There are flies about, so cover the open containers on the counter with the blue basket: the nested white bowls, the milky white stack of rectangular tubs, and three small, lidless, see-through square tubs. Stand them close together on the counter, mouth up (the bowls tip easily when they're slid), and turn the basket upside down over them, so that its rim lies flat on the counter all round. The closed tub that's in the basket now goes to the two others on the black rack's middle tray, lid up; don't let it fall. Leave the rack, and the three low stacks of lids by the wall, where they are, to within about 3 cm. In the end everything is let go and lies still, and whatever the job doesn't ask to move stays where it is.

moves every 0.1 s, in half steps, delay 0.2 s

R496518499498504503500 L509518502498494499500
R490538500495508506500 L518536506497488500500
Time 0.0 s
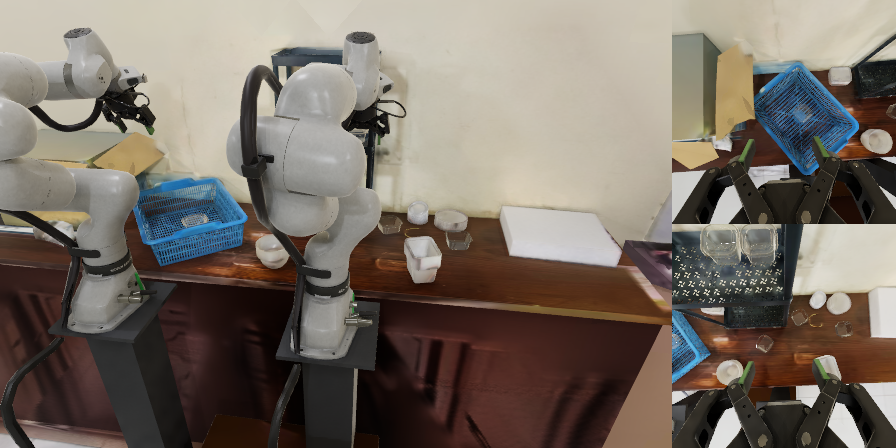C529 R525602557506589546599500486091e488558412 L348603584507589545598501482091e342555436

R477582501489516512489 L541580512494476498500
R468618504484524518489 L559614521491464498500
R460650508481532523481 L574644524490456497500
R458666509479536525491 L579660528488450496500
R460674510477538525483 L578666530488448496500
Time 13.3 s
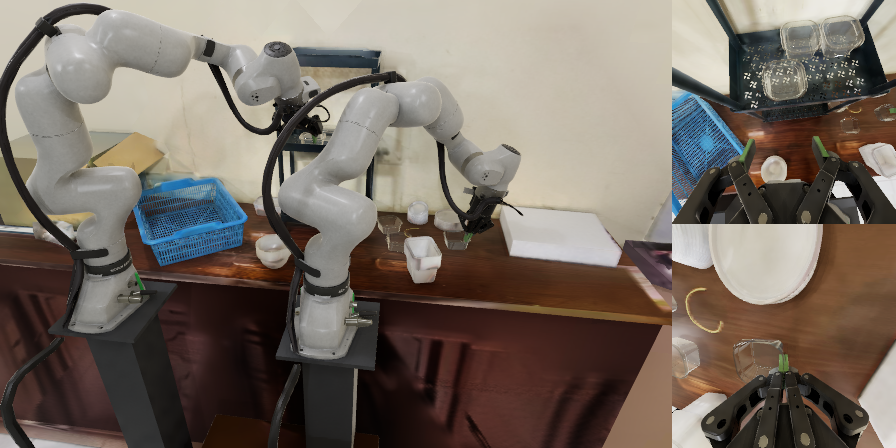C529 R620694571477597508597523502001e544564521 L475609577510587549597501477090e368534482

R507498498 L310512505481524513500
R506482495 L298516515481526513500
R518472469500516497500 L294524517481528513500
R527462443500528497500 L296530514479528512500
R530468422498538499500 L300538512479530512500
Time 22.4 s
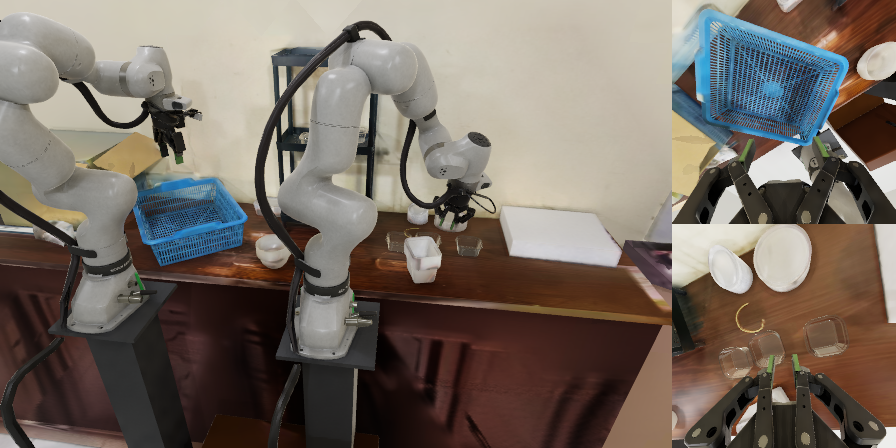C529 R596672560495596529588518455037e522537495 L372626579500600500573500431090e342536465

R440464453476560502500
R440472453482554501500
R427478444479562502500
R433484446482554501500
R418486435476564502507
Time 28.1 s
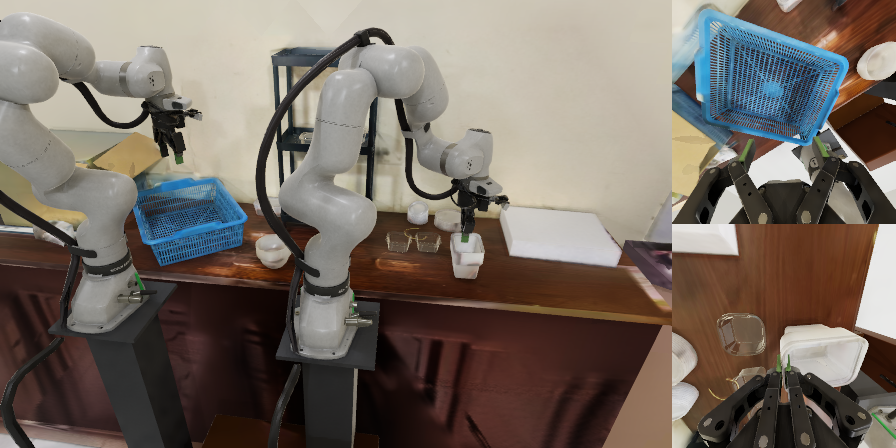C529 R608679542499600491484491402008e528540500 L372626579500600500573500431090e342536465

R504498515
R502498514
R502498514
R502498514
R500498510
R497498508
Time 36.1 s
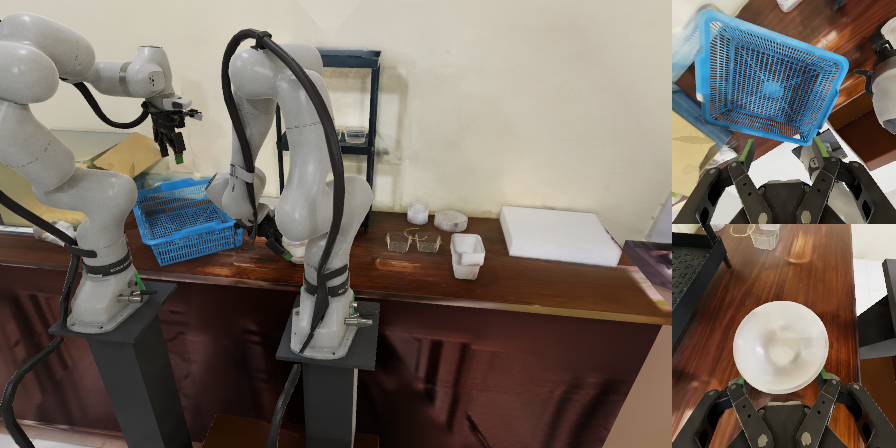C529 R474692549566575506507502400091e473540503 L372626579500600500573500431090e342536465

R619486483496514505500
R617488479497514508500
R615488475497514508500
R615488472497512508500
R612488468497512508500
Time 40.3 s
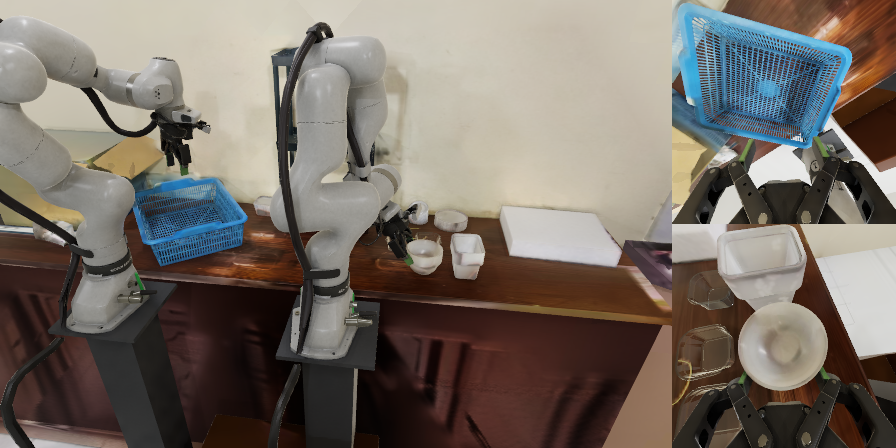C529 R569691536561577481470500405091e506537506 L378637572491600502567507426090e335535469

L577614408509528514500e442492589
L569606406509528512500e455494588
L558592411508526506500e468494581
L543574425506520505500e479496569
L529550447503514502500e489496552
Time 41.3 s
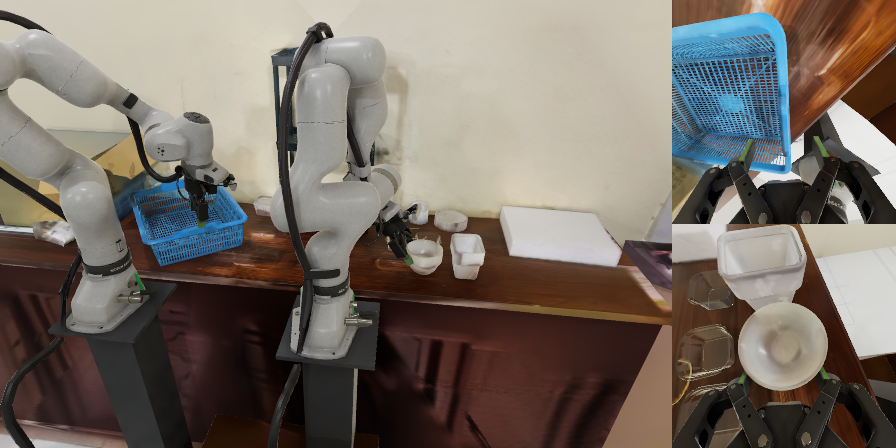C529 R569691536561577481470500405091e506537506 L395662548482598513545519413090e321535486

L504504505
L505504504
L503504502
L503502502
L502500504
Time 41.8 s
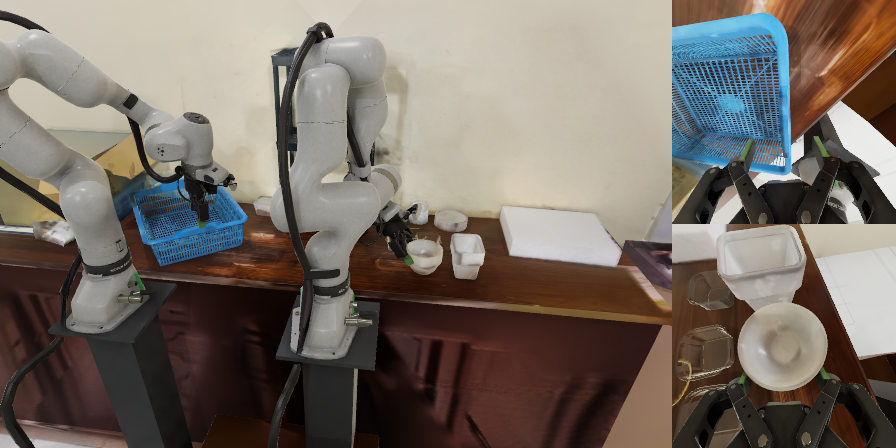C529 R570691536561577481470500405091e506537506 L395663548483598513545519413090e321534487

L502498504
L502496504
L500498503
hold
hold
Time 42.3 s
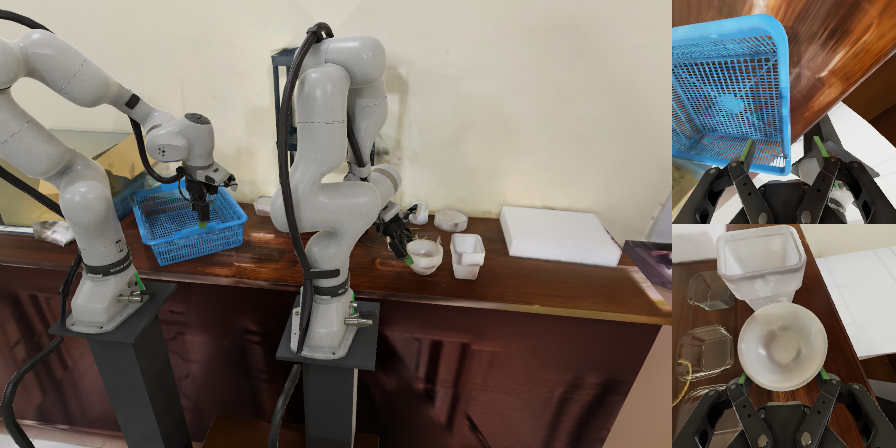C529 R570691536561577481470500405091e506537506 L396663548482598513546520413090e322534488

hold
R484488505 L496514502500500500460
R467478511 L493530502500500500460
R461430513 L489552505500500500460
R456382510 L485570504500500500464
R495356484498494509500 L482582504500500500474
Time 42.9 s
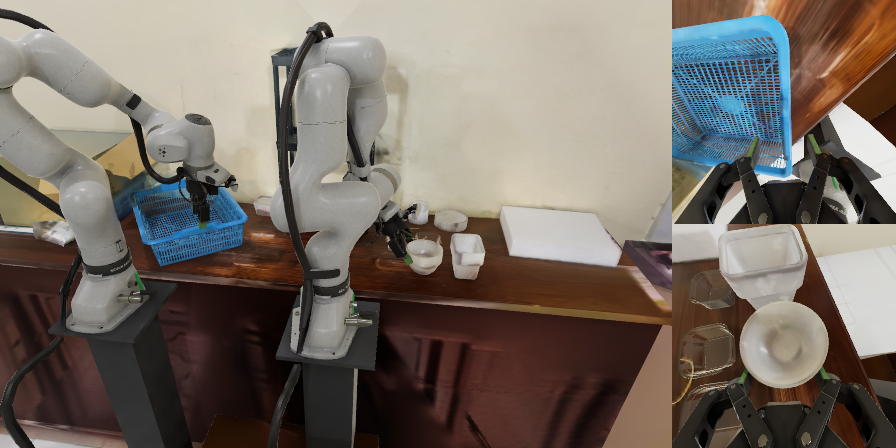C529 R569690537561577481470501405091e507536503 L396664549483598513545520413072e324533489

R529348457499486519500 L478586506499498502483
R570366425499480532500 L477584508499498502493
R596384407500476537500 L478582509
R605396401502470538500 L481566509
R604404402502466538500 L484552505
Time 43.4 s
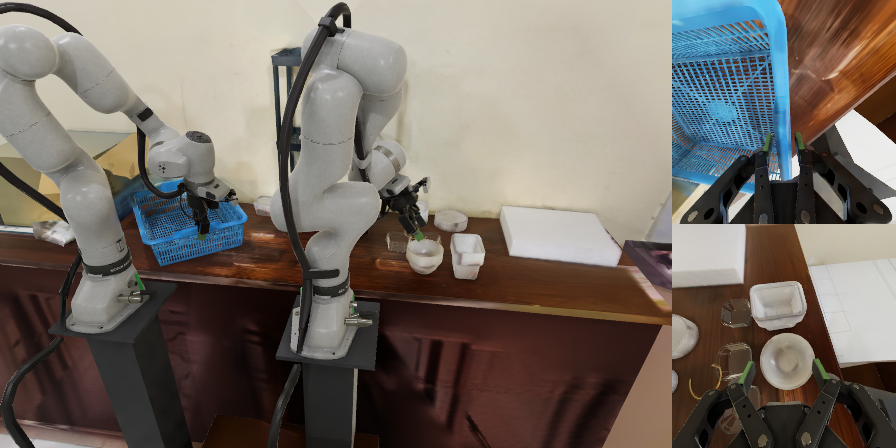C529 R580665534558580483477496403091e513533468 L394679550483597514545521413041e338531496

R597406405501464536500 L488532506498498499460
R596404407501464536500 L492516507498498499460
R585404401498464536500 L496506509501498498462
R578404396498464536500e481570387 L497500508501498498472
R567406388498466536500e483566405 L495500506501498498482
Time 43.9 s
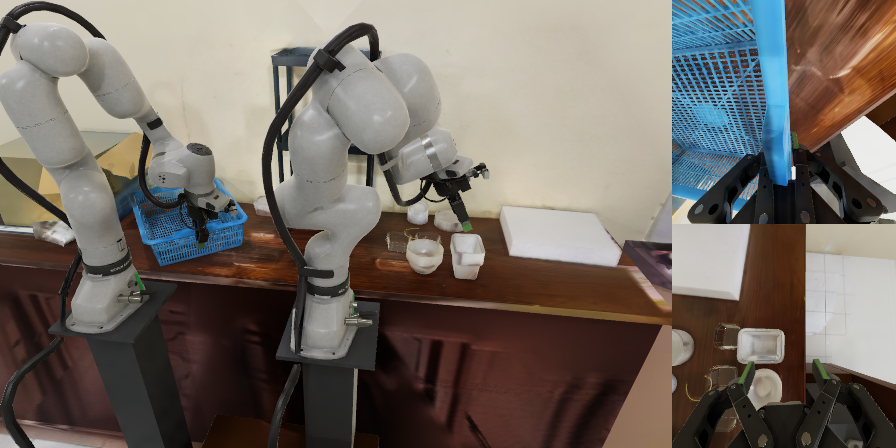C529 R604647514544590492496493400091e512542433 L392685550482597513545520413018e347530502

R561408383498466536500 L495500504501498498492
R553408380498466536500 L502482501500498497494
R549408379500466537500 L506464499498496499494
R548408381501466536500 L532436494494492495494
R548408384503466537500 L553410489489486495495e409506465
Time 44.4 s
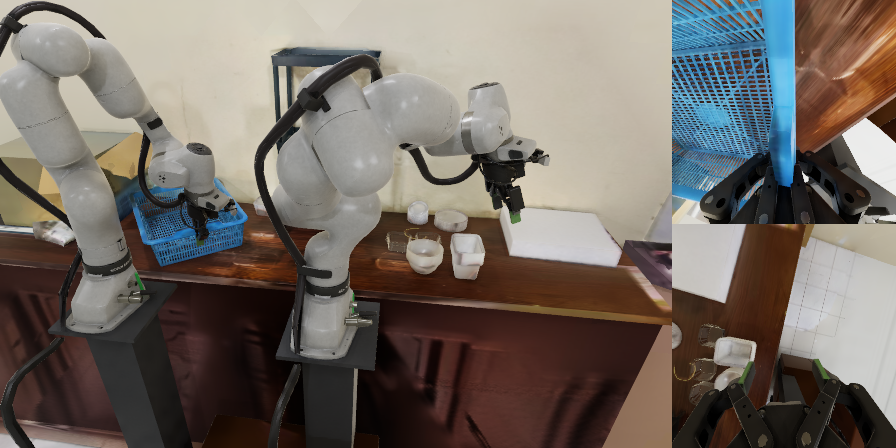C529 R619628489529596496515492402091e508551418 L392685551482598513546520413005e346530501

R550408385503464537500 L559408484488488493494e411506469
R552408392502464538500 L555416479489492495494
R551414406501466536500e582490530 L535442479491496496494
R550418418501468533500 L517462480492500497494
R539434444500474527500 L507474480493502500494
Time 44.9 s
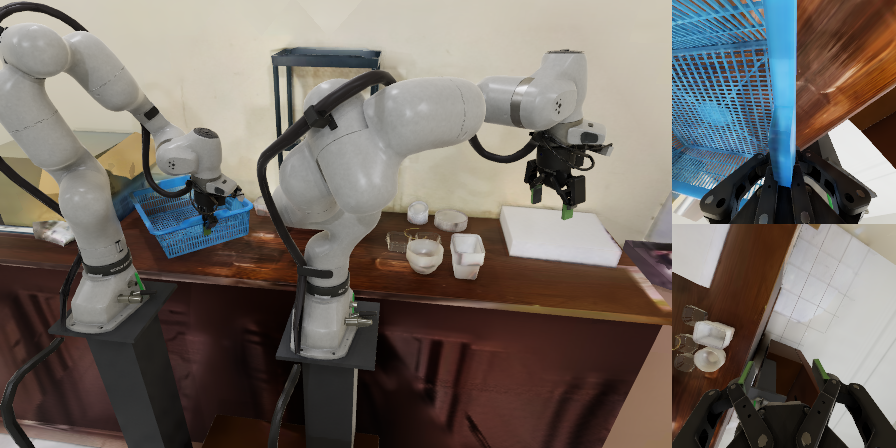C529 R630610462512599500533495406091e512555415 L400674552485598509554516417006e339530498

R529446464498480523500 L503480482493502500494
R513464492497486518500 L504480481493502500494
R503476510497490515500 L506480482493502500494
R494486518496492512500 L503482485494504501494
R490492520497494510500 L503486492
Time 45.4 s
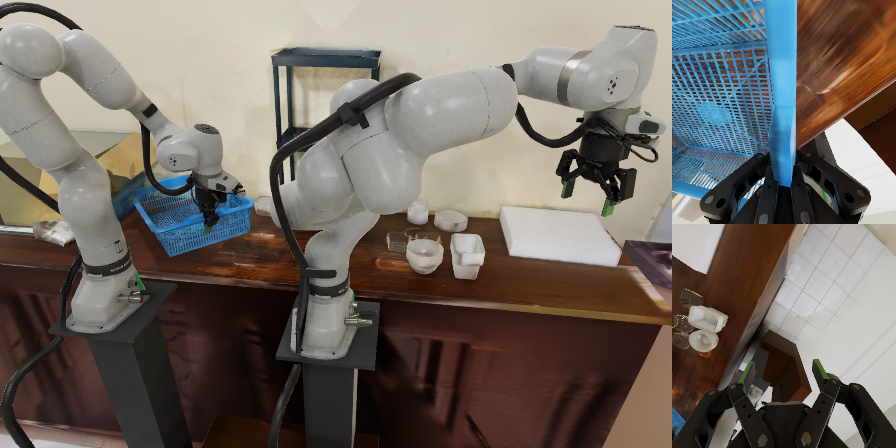C529 R637602451504600501542500409091e520556417 L401673551485599507554514417006e337531498

R490496520497494510500 L501492496
R489498519497494510500
R494498515498496509500
R497496510498498506500
R499498504
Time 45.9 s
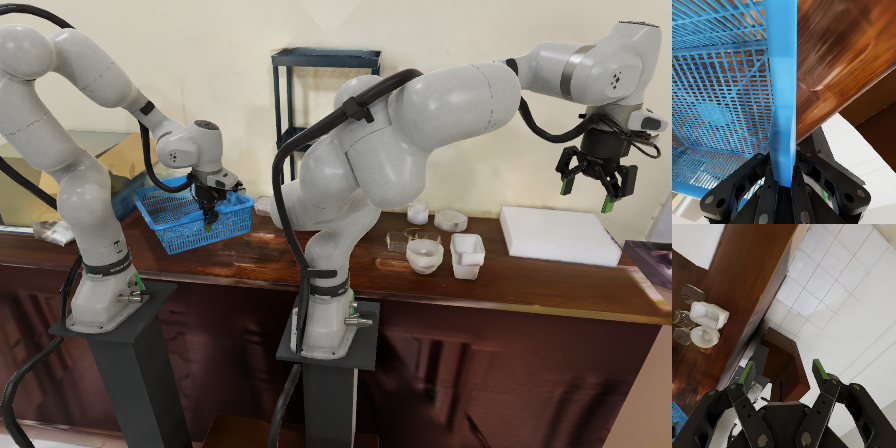C529 R636601452501600501544500410091e522555419 L401670549485599506553513416006e334531497

hold
hold
R500502497
hold
hold
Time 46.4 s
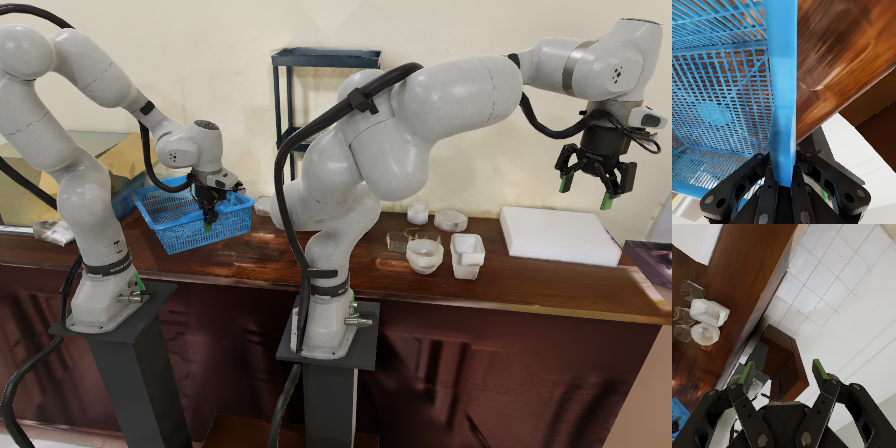C529 R636601453499600499545500411091e523553421 L401670549485599506553513416006e334531497

hold
hold
hold
L502500504
L503498502
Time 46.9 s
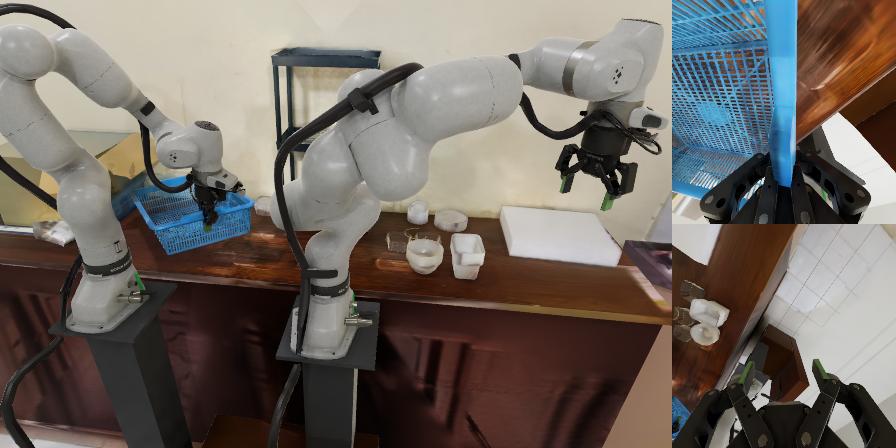C529 R636601453499600500545500411091e523553421 L401671549484599506553513416006e334531497

L505498504
L526486502500488497494
L546476499498478496494
L591452495495458494494
L624434489492442494494
L655420488490434493494
L670416488489432495494
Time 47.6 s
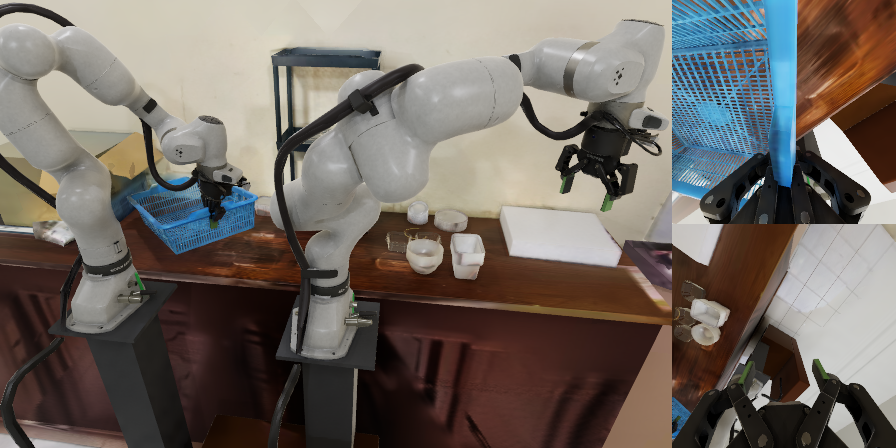C529 R636601453499600500545501411091e523553421 L410665549489599500566507426006e337531498

L677420488489434492494
L678424491489434492494
L679428492488438489494
L680430495488442486494
L680428495490452483494
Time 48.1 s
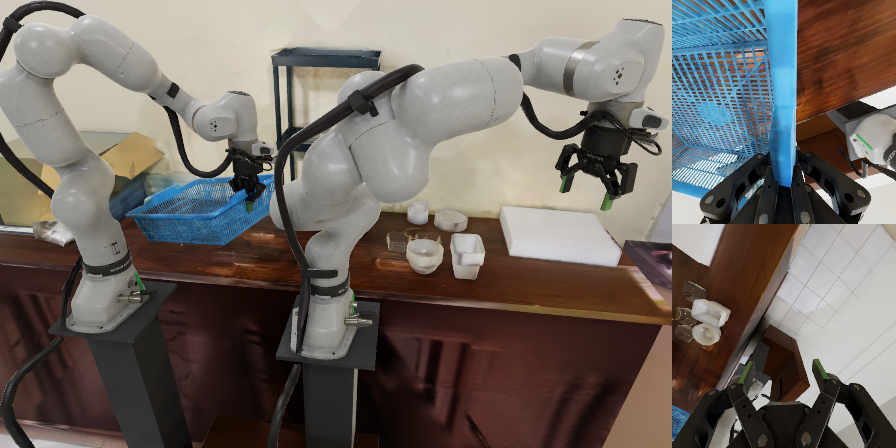C529 R636601453499600501545501411091e523553421 L443649546502600491590495458006e348530501

L678426494490460480494
L676422493491470478494
L678418494491478476494
L677414496491482471494
L678410497492486467494
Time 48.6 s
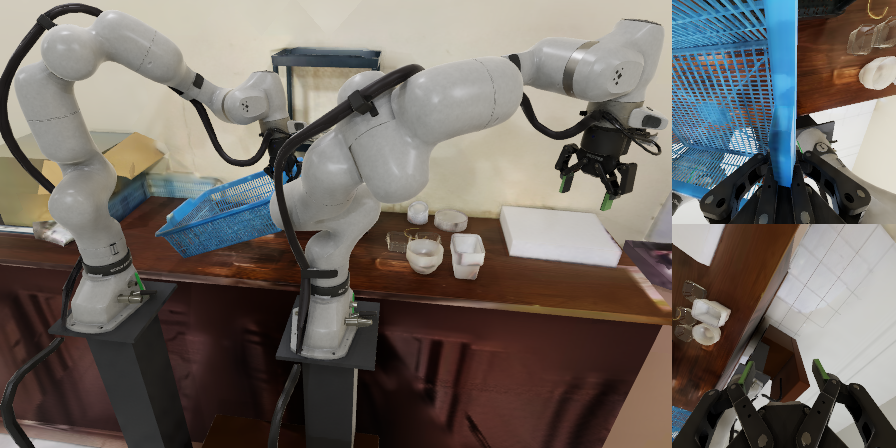C529 R636601453499600501545501411091e523553421 L476634543519597487595478479006e361531503

L674402496492488460494
L670394495493490452494
L654384496493494445494
L640376498493496438494
L625374502494498434494
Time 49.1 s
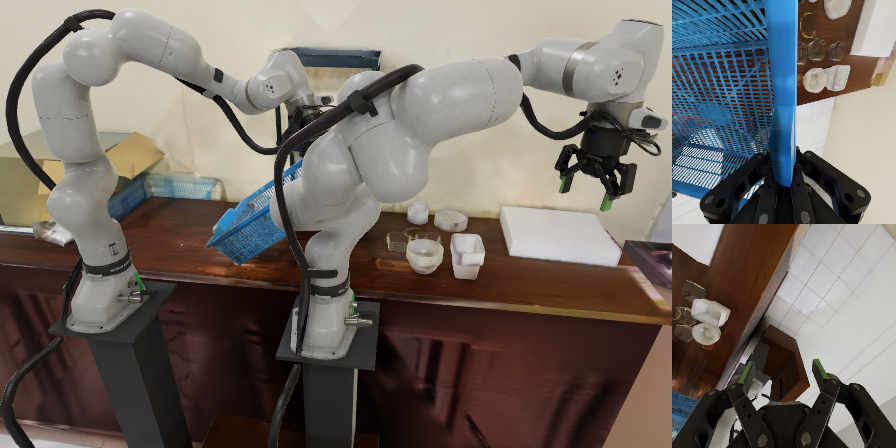C529 R635601453499600501545501411091e523553421 L507614539545588483587453487006e371534503

L614374504494498431494
L602384506494496431494
L596392508492496430494
L591410512494494431494
L585426515494494431494
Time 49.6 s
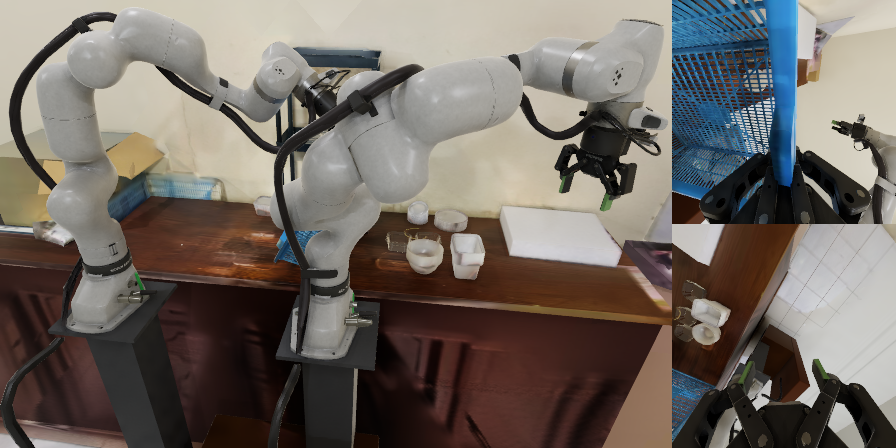C529 R635601453499600501545501411091e523553421 L527593536575562477562422491006e374535503

L577442524494492431494
L570450529494492431494
L562454533494492431494
L557452534494494431494
L550450539493494428494
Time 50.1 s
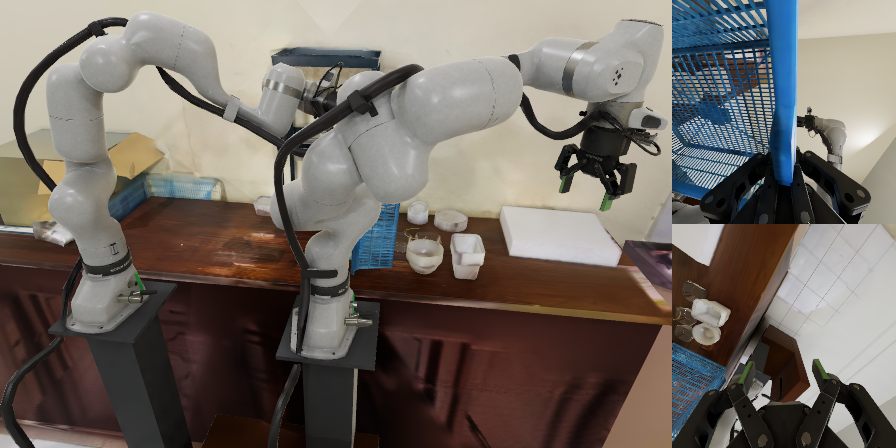C529 R635601453499600501545501411091e523553421 L542579533595517474517401499005e381538504

L546450541493494428494
L548454543493494428494
L550458544490492428494
L575478553489494430494
L599498561489494430494
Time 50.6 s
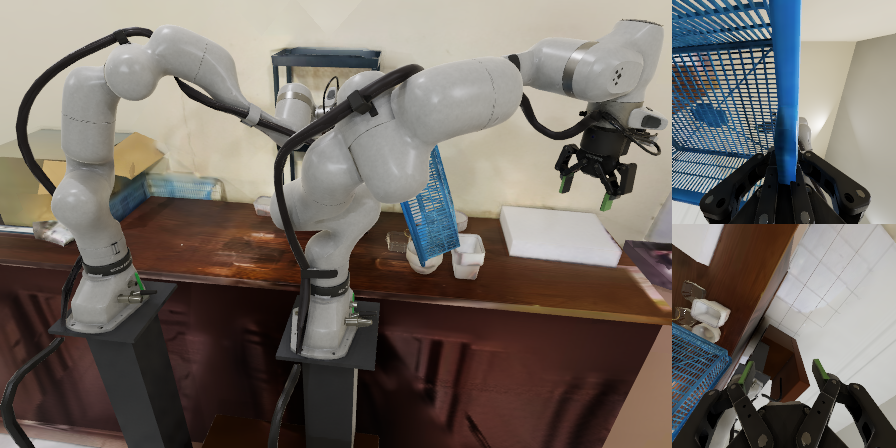C529 R635601453499600500545501411091e523553421 L551570535593472475472404505006e392546509

L618548569490494443494
L626588575493494452494
L609630568495494469494e622718574
L589650561495496479494e595716567
L559658555496496485494
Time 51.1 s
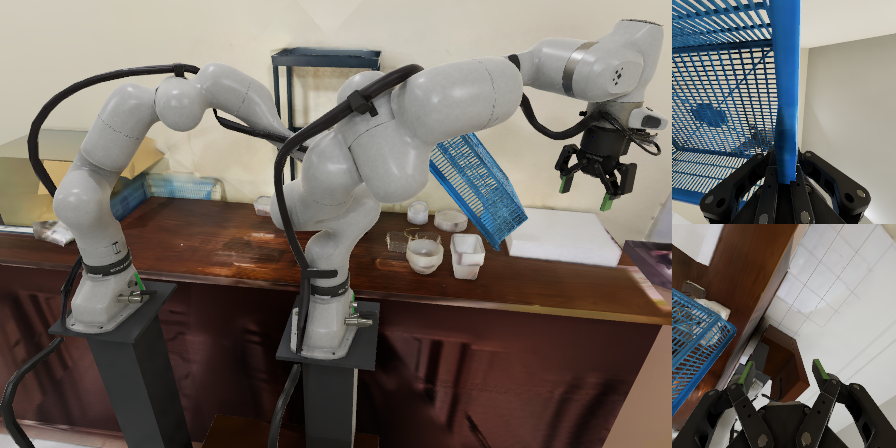C529 R635601453499600500545501411091e523553421 L569578540580444477445417508006e411568517

L536658546499498487494
L517648537500498490494
L507638528502498491494
L501610523502498491494
L497584520502498491494e502608524
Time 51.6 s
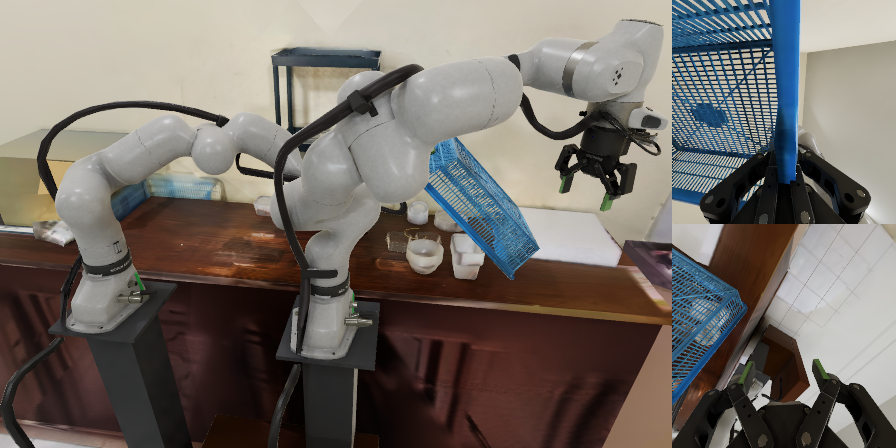C529 R635601453499600500545501411091e523553421 L577610545579442480442419509006e422596523

L496554519502500491494e496586522
L495536521500498493494
L493518527499498494494
L495512524
L495508521
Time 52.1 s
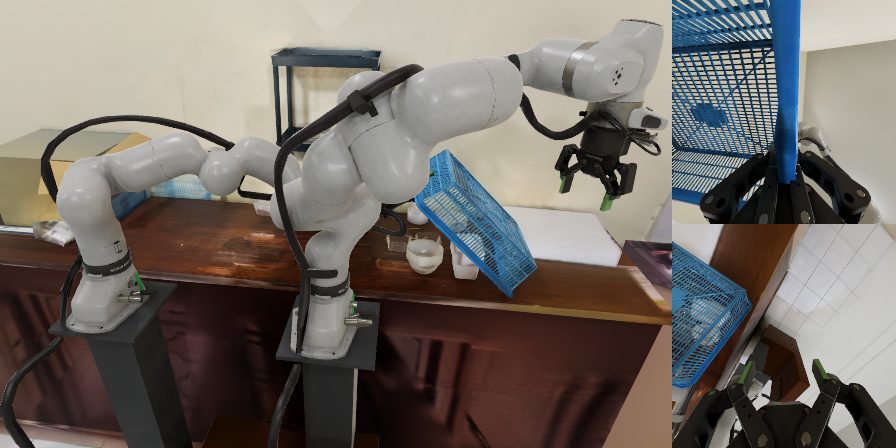C529 R635601453499600500545501411091e523553421 L578621544577440479440420509006e424610524

L494506518
L494506518
L494506518
L495506516
L496504512
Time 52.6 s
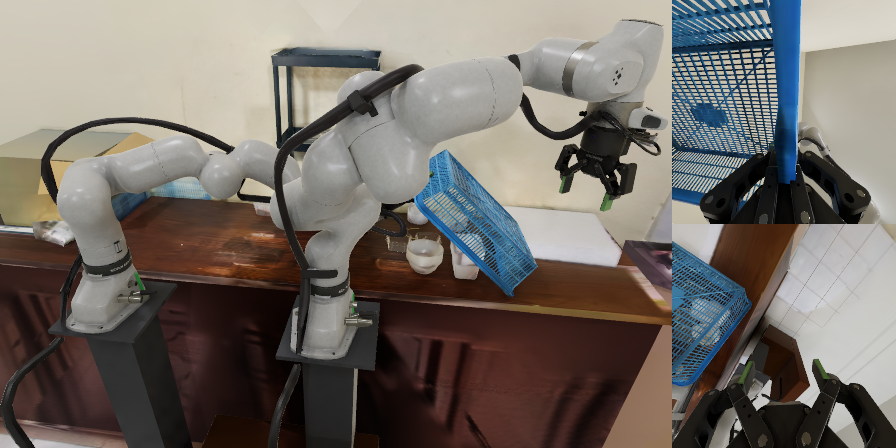C529 R635601453499600500545501411091e523553421 L577622545577439479440421509006e424612525

L499504504
hold
L501502496
L501502496
L501502496
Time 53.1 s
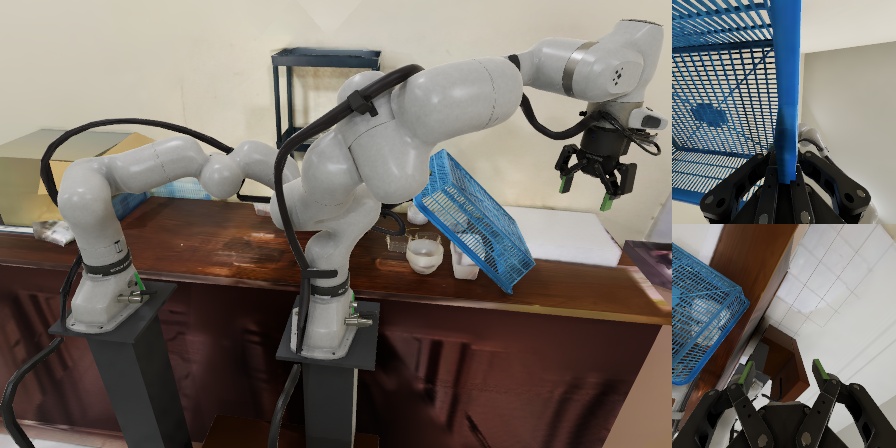C529 R635601453499600500545501411091e523553421 L577622547576439480439421509006e423613526

L501502496
L501502496
L501502496
L501502496
L502502497
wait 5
R484500515500504500500 L502502501502500504540
R469500532500506500500 L502504501502500507540
R430498568499514502500 L503506500503498517540
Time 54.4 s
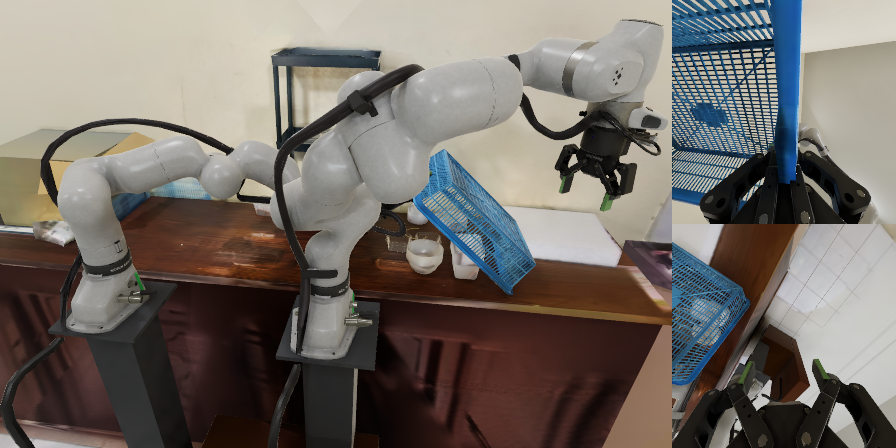C529 R635601453499600500544501410091e522553421 L577622547576439480439421509007e423612526

R400496595499520504500 L506508499504498525540
R374498618500524507500 L504514501504496538540
R362500627498526509500 L503516502506494546540
R357504628498528509500 L495520504507494552540
R357506628500530510500 L485522504506494556537
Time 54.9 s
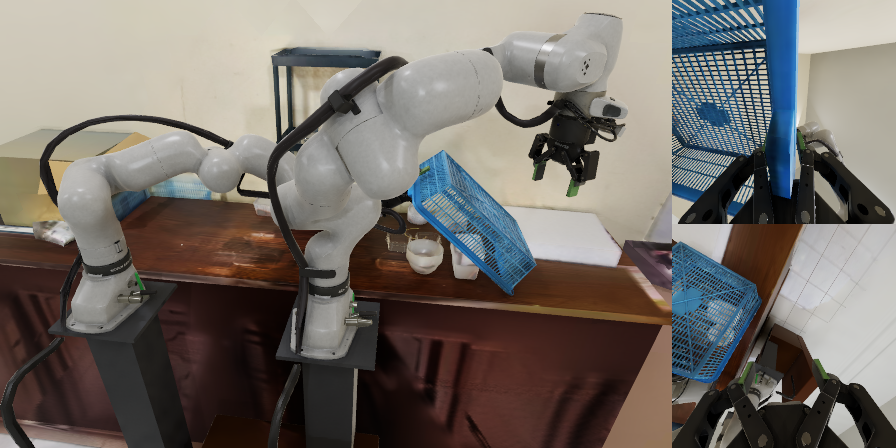C529 R620598471498600500535501406091e515551421 L579622547582447481447415508054e423605526

R356508625499530512500 L476524505506494556528
R358510626500530510500e447476521 L469526505504496555518
R361520626500530510500e453476523 L451536506502496551509
R363528625500530510500 L435544507502496548500
R369548625500530510500 L417560509501496543500
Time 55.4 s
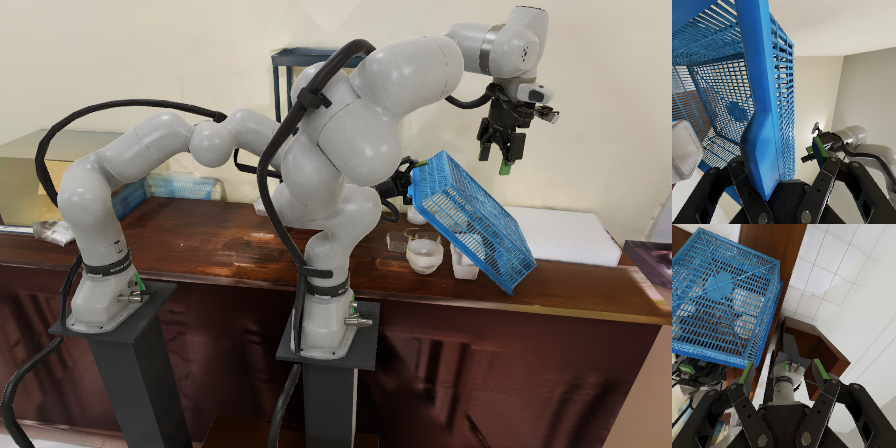C529 R594597497495600500518501402091e507548422 L579624548595472483472404502091e420588525

R373562625500530510500 L407568509501496536500
R379580622499528512500 L406580510499496524500
R382592620499526512500 L409588510500498517500
R389606617499524512500 L416592510498498509500
R393616615499522512500 L421590509
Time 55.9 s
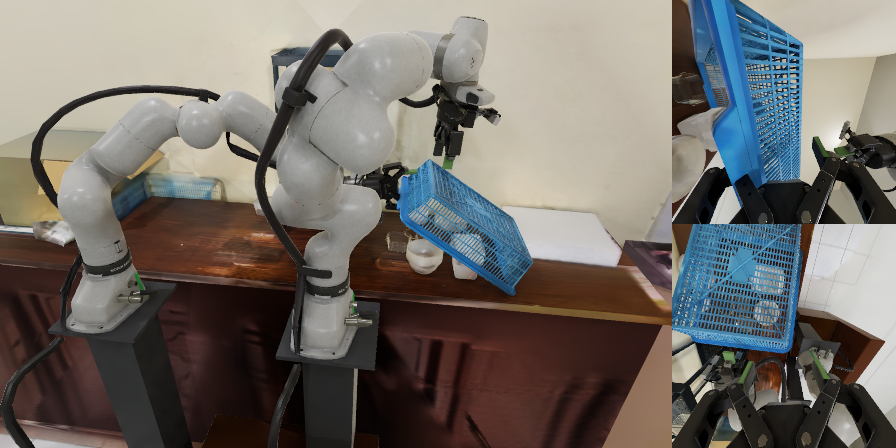C529 R570606520492600501502502400091e503545426 L568636549599490486490400501091e415577524

R397624613497520510500 L431584509500500497500
R400626610497520510500e514454582 L442578512499498494500
R415632599497518510500e515452595 L455574514497498490500
R430638585496516509500 L464570516498496489500
R453644567495512506500 L473564517498496489500
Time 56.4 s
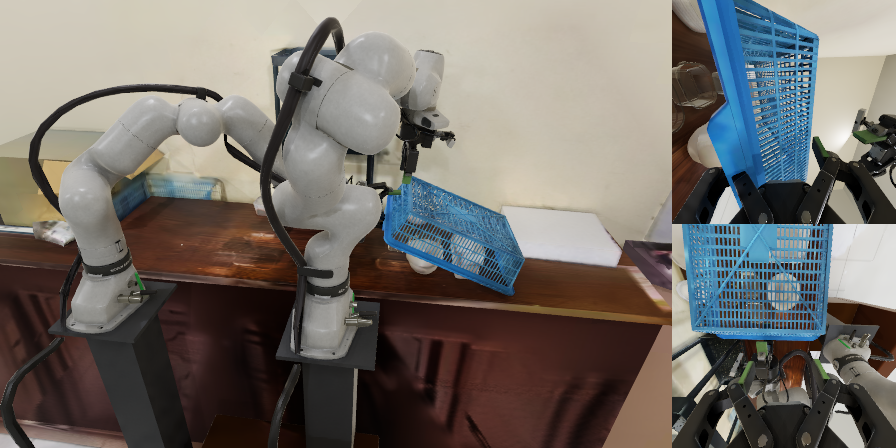C529 R552625539489599503492502400091e505541433 L559651549598492484492400501091e414577526

R470646555495508506500 L478558516497496490500
R483640540495506506500 L483548517499494492500
R495632531495506506500 L487542518499494492500
R504608518496506505500 L489532519498494493500e503530517
R512588511496504505500 L490526520499494494500
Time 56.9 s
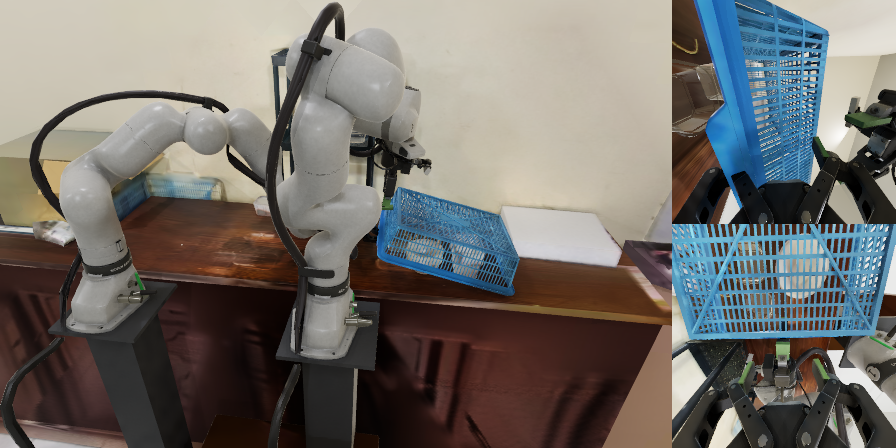C529 R543651551488599503487502401091e508534450 L554664549598488484488401502091e416583530

R511560505498502506500 L483522523498494496500
R508542503 L473520523498496496500
R505532504 L467526521499496502500
R500530503 L461534519500496507500
R498532503 L458540514502498514500
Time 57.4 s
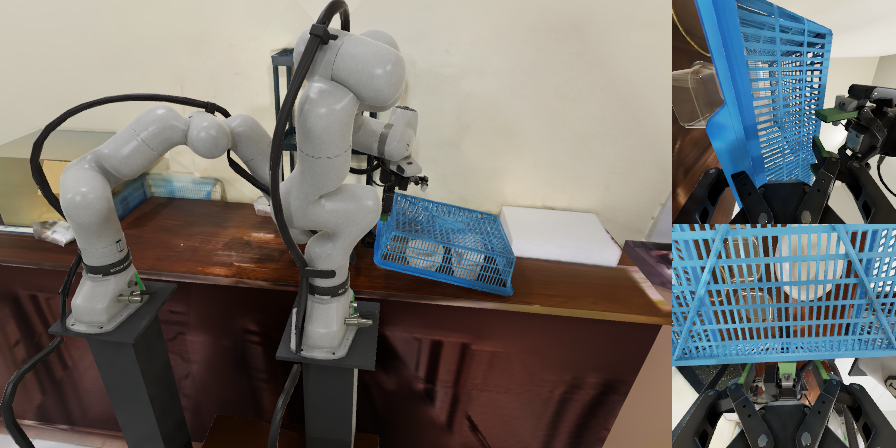C529 R543662552488599502486500401091e510531461 L552669550598488485488401502091e416586531

R496536502 L459544512503498520500
R497536500 L460546510505498526500
R498536499 L458554509507500535500
R501532498 L454558508506500539500
R503530500 L448566507505500544500
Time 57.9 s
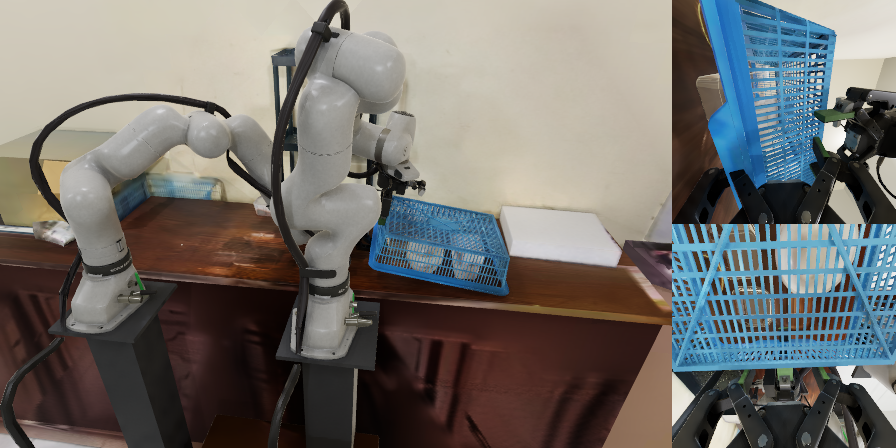C529 R541666553487599502486501401091e510531465 L549672552599492486492400501091e416585532

R506522499 L435568507505500541500
R508518499 L425570507506500536500
R511514498 L411570509504500532500
R511514498 L410548511502500524500
R512494497 L416504510501500513500
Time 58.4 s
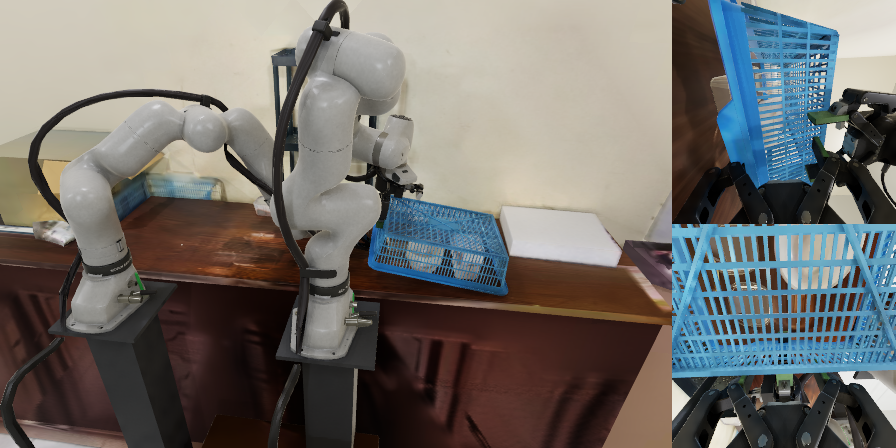C529 R540668553487599502486500401091e510531467 L546676552599503486502400499091e414581531

R512476494 L417472509500500507500
R510442490 L416432506
R507408483 L417404501
R506402482 L426402496
R504406481 L436412493
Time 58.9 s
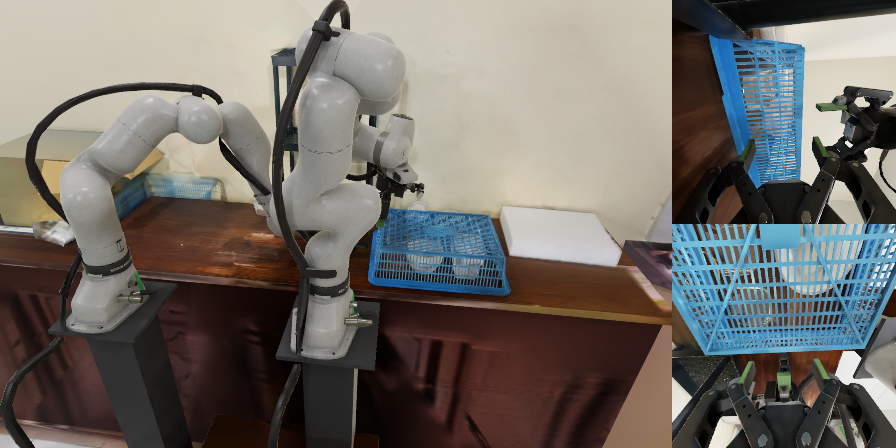C529 R541665553486599502487500401091e510531464 L534675554599509487509400498091e410573530

R503436482 L447444491
R502462484 L459472492496502505500
R503480485 L466492495495502506500
R504490488494504498500 L473500500495500506500
R505492486494504498500 L476502502495500504500
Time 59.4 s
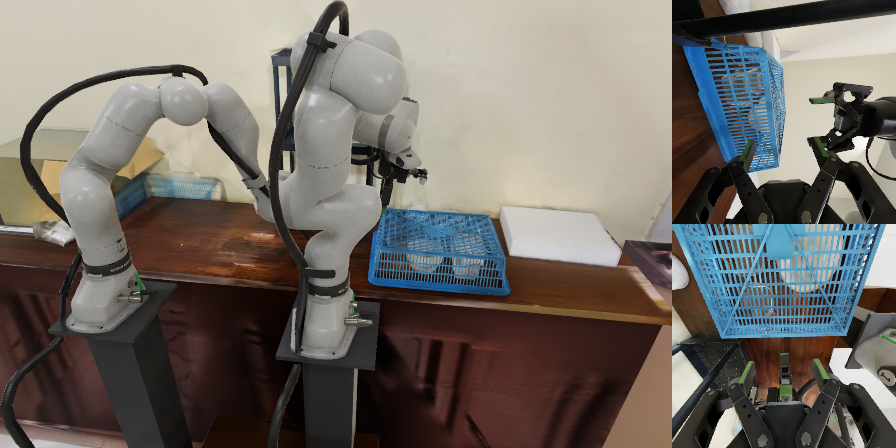C529 R540654552485599505487503401091e509533453 L529664553599509486508400496091e404563528

R505494486494502498500 L479502505495500504500
R505492489 L481500506
R505492494 L488496503
R503494500 L493496502
R502496501
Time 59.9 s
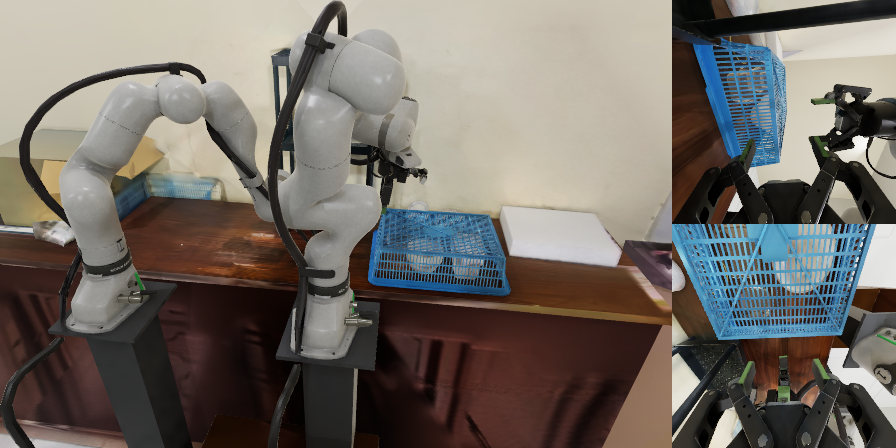C529 R541654550486599502486500401091e509533452 L527665554598511486510401498091e403562528

hold
hold
hold
hold
hold
